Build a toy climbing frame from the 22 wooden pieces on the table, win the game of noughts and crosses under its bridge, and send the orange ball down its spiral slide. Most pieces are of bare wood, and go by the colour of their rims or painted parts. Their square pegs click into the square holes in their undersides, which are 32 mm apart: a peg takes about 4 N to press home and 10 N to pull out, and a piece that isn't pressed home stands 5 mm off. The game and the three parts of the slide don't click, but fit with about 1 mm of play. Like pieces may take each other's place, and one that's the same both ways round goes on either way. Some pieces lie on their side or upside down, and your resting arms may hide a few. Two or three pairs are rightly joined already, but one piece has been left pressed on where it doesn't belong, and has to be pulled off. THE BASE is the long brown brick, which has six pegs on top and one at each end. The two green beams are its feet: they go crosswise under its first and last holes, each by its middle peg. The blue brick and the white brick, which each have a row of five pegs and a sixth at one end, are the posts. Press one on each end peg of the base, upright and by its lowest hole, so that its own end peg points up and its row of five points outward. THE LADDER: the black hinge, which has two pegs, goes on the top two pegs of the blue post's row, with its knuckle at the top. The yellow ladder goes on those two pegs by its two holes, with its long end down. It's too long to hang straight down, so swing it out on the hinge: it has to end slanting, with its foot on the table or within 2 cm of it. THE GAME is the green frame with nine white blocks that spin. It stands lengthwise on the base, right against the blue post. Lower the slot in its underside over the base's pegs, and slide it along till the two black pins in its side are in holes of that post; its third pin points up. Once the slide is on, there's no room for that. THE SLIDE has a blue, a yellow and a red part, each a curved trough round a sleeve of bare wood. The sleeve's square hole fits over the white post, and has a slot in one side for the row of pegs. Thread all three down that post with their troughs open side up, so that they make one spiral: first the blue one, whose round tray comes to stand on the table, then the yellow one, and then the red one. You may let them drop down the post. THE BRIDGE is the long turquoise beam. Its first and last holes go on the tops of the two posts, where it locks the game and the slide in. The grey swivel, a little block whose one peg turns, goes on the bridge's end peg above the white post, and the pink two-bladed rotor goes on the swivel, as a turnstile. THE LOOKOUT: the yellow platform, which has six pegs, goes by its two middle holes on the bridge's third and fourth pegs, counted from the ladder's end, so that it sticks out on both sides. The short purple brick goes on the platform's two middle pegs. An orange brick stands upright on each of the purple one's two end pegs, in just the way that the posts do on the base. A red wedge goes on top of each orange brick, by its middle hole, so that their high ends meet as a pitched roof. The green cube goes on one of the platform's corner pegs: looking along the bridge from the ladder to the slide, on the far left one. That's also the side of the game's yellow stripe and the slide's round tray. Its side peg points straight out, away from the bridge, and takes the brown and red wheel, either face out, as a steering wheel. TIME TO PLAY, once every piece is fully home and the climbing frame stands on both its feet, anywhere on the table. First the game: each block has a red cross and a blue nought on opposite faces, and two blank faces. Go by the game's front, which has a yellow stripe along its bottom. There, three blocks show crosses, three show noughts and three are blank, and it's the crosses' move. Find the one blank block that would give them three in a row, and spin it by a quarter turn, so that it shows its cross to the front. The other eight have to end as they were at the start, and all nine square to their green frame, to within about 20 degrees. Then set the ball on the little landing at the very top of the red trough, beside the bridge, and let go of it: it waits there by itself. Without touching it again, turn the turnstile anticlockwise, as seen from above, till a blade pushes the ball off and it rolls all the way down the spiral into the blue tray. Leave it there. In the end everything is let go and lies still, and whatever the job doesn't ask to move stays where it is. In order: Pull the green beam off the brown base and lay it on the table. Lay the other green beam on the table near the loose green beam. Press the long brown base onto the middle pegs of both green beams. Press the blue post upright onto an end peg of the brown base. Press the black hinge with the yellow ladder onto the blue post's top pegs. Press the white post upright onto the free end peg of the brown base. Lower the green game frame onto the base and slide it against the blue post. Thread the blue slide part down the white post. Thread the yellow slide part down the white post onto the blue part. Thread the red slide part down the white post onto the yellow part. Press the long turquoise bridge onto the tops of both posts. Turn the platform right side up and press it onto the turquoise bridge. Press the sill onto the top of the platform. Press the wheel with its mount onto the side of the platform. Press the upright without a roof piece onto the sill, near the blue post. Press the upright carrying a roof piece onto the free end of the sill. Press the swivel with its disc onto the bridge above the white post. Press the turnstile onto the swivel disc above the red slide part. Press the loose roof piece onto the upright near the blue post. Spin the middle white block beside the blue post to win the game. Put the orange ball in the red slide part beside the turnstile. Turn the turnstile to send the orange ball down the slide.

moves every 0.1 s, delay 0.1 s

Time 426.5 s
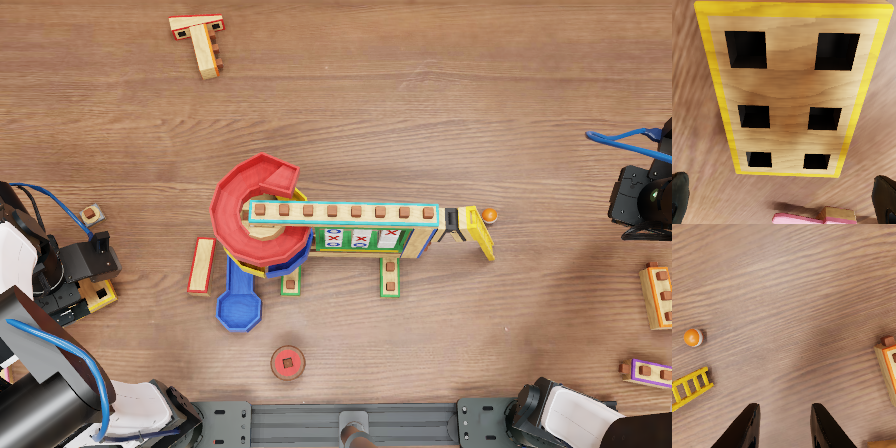C572 R594674312509596528595500470025 L393716288478597487552500414087

L498513498
L498513497
L500509497
L499507498
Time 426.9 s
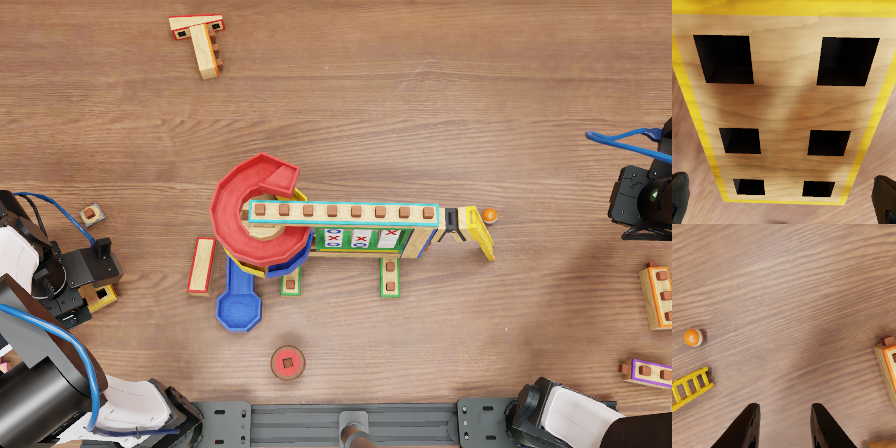C572 R594674312509596528595500470025 L392720287478597487552500414087

L499507499
L499509499
L500509498
L499509498
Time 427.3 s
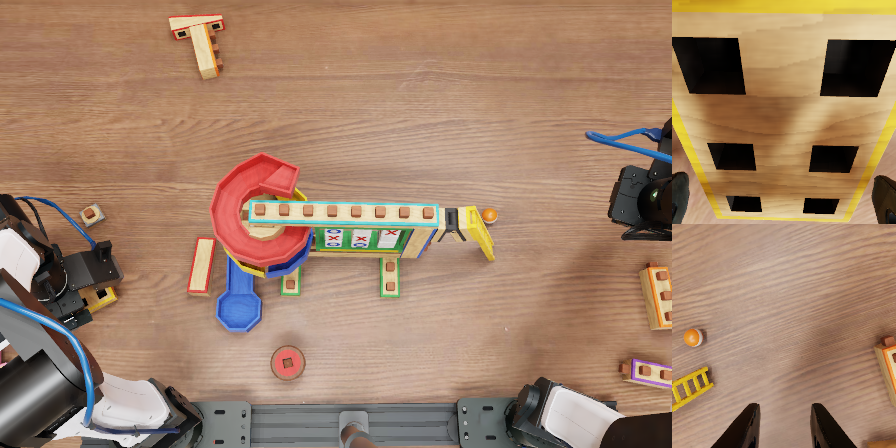C572 R594674312509596528595500470025 L391722286478597487551500414087

L500506498
L501503499
hold
hold
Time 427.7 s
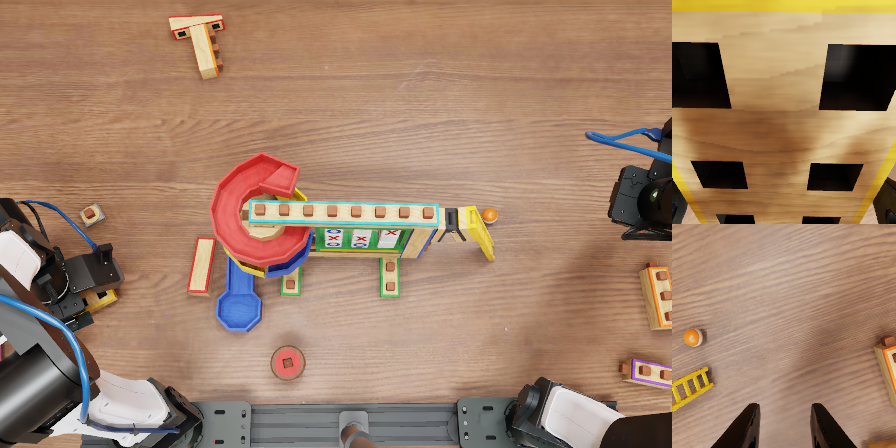C572 R594674312509596528595500470025 L391724286478597486551499414087

hold
L500501501500499500460
L500501501500499500460
L500500501500499500460
L500500501500499500460
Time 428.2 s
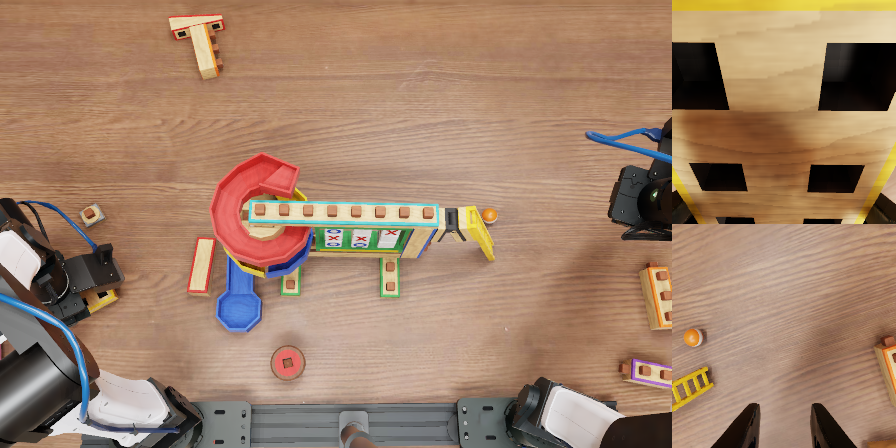C572 R594674312509596528595500470025 L391724286478597486551499414063

L500500501500499500460
L500500501500499500460
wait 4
R480487507506502505500 L498483505502500501490
R460475513512503509500 L496465508504500502490
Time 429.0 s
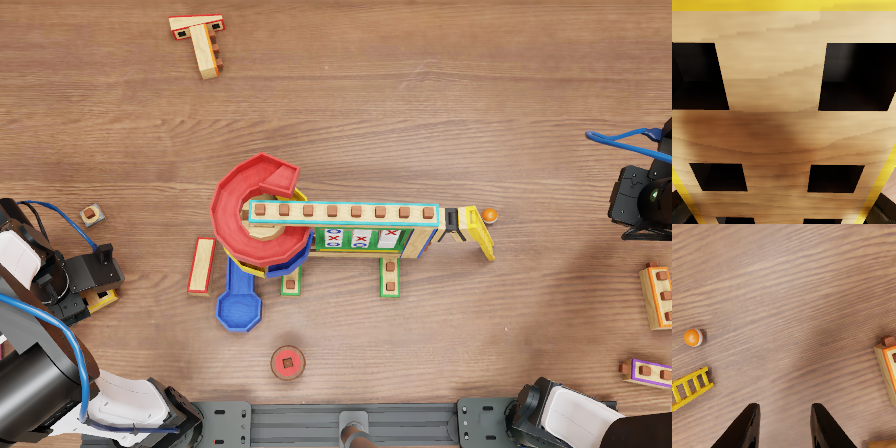C572 R594674312509596528595500469025 L391724286479597486551499414063

R450470514515504513500 L495458523511500505490
R449469511514505516500 L494456539519500509490
R456474509512505517500 L499462542520500508490
R455477506509505518540 L506466542521501506490
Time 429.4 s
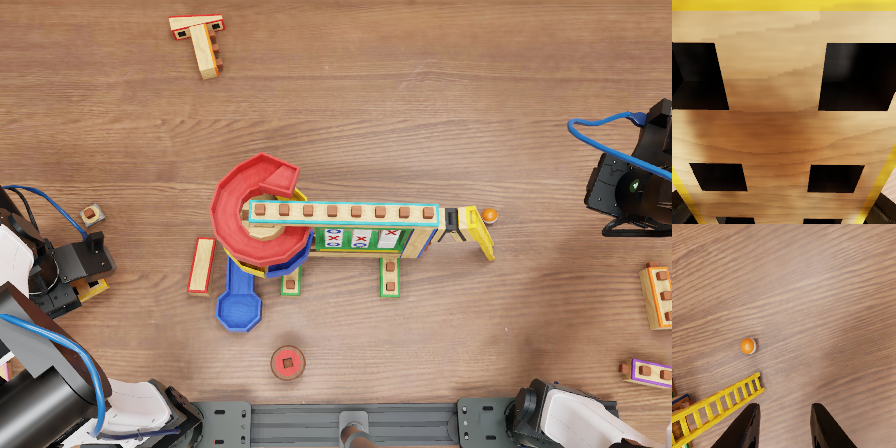C572 R581667316500592539594513469025 L390715290475596491552506415063

R453477503508504519540 L508465544522500505490
R456476502507504518538 L508464543522500505490
R456475498506503518521 L510462543523500503490
R455475496505503519510 L512460542524500503490
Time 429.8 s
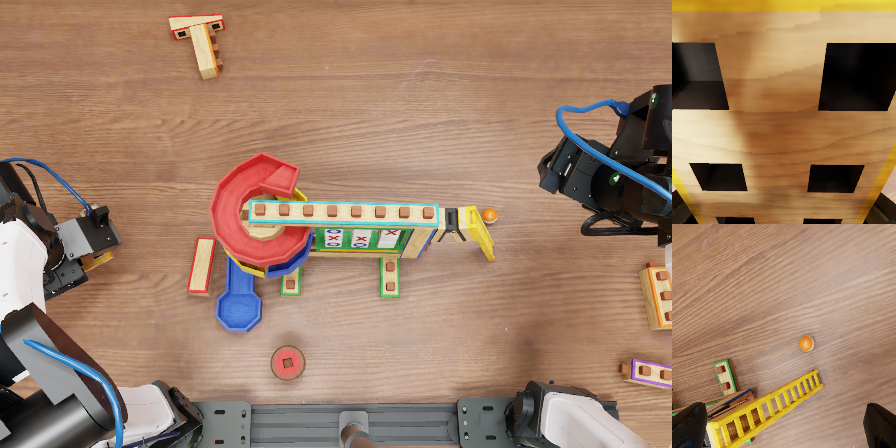C572 R569661317487588545590529468080 L392709301470595508550522416063

R457476494504502518500 L512459540523501502490
R457475491503502519500 L515457539524501501490
R457475488502501520500 L517456538524502500490
R458476487501501519500 L519455537523502500490
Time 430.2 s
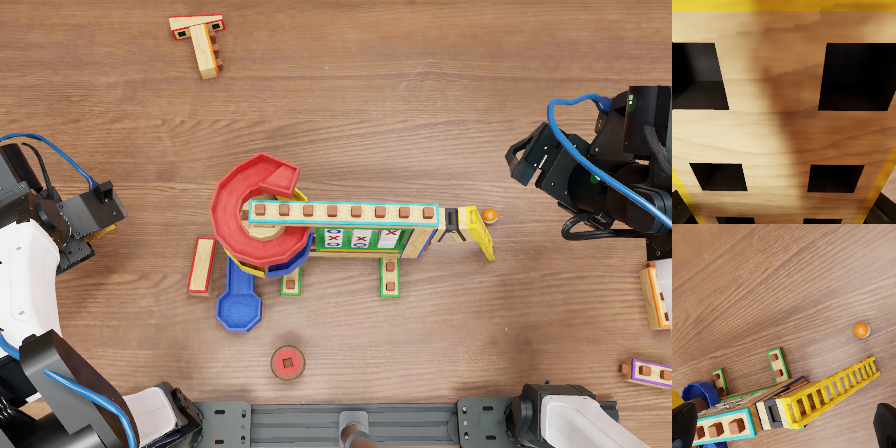C572 R558655317476584548585543468085 L395702310468592523549537421063

R459476484500500520500 L521453535523503499490
R459476482499500520500 L522451534524503499490
R461476481498499519500 L523451532524503498490
R461474478497499519500 L525450530524504497490
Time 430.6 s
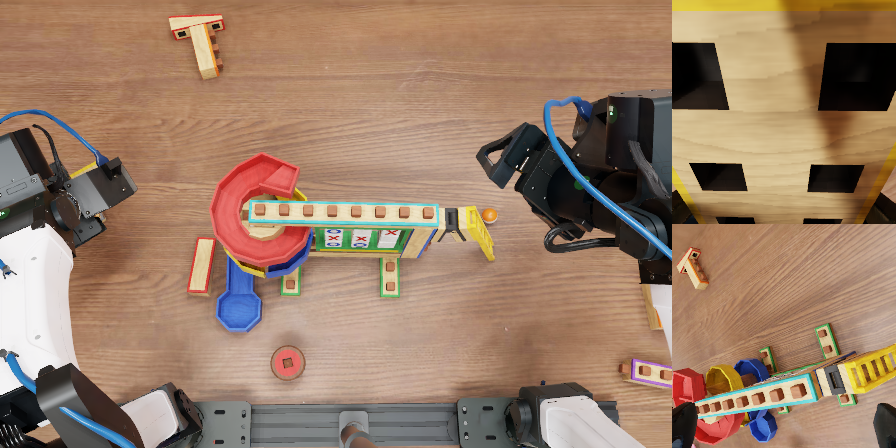C572 R545648312460578548575558469085 L402691320469585542547553429063

R463475476496498519500 L527449527523505496490
R464476475495498519500 L528449526523505496490
R466476473494498519500 L530447524523506495490
R467476471493497519500 L533447522523506495490
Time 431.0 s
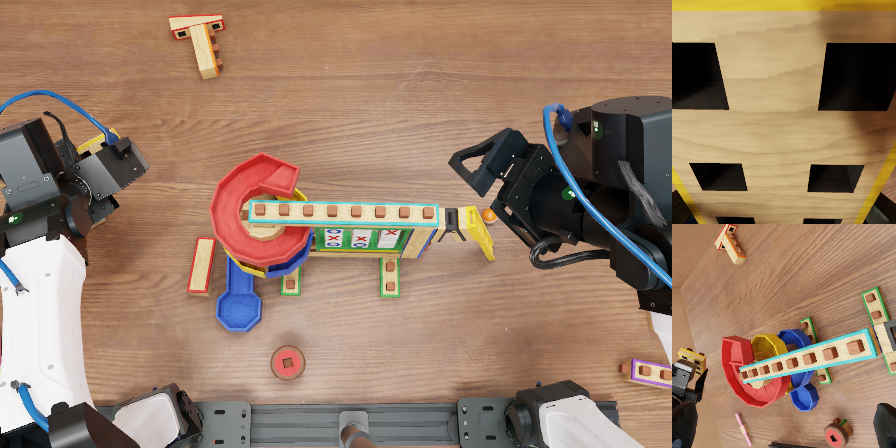C572 R534642307447572545566569468085 L409682327473577558546564438063

R469477471492497518500 L533447520522506494490
R471478471491496517500 L538451517522508493490
R473480472490496516500 L541456513521509492490
R478484476491497513500 L538464509517508492490
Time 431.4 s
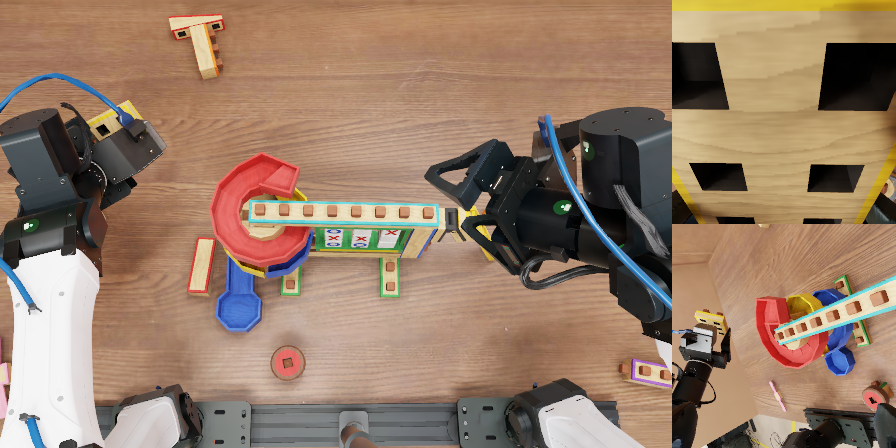C572 R525636299435565538555576465085 L419671334480565573546572448063

R480494486494498509500 L539470504515509492490
R482503496496499505500 L540473503514509492490
R483510502497499503500 L542471503515510492490
R489515501495500501500 L545471501515511492490
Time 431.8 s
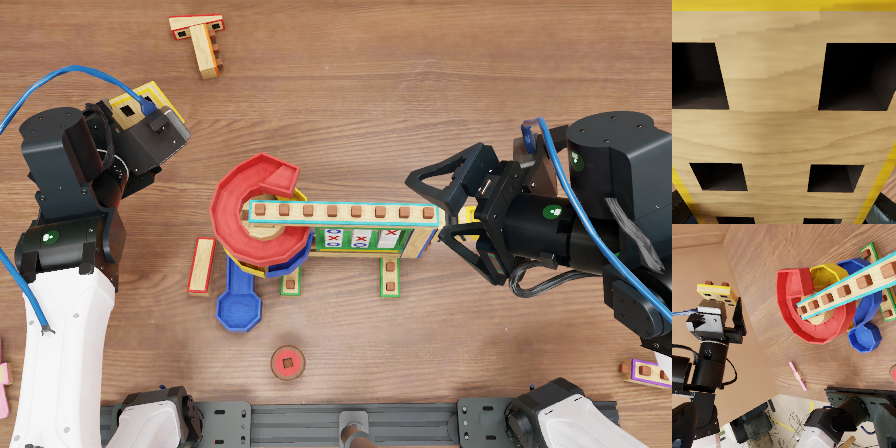C572 R519633297428560535549579464085 L430662337490554583546577456063

R494515500495501499500 L546474499514512492490
R497512499496501499500 L547477497513513492490
R497510499 L547479495513513492490
R497510498 L548482492512513492490
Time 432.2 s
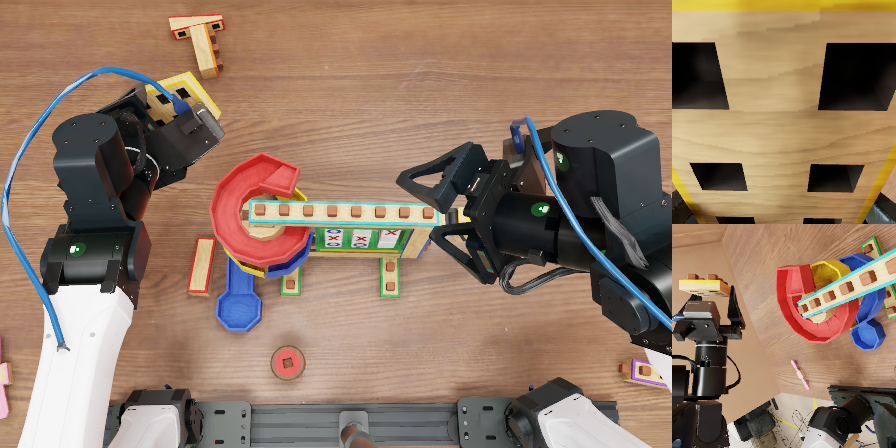C572 R518634297428561534549579462085 L444656339503542591546580461063

R497510498 L547484491511512493490
R499507498 L546485488511512493490
R500503499 L545487486511512493490
L541488485510511493490
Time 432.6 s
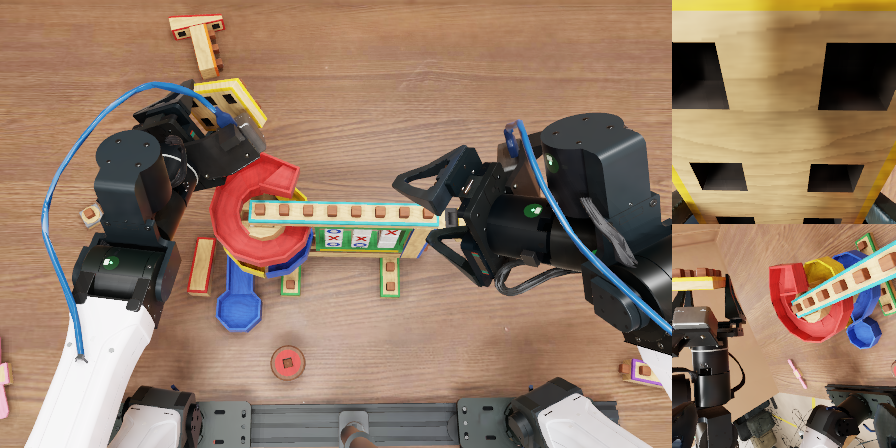C572 R517636297429562532549577460085 L460653338519531593545581464063

L540490483509511493490
L540491480509511492490
L540491478508511492490
L538492476508511492490
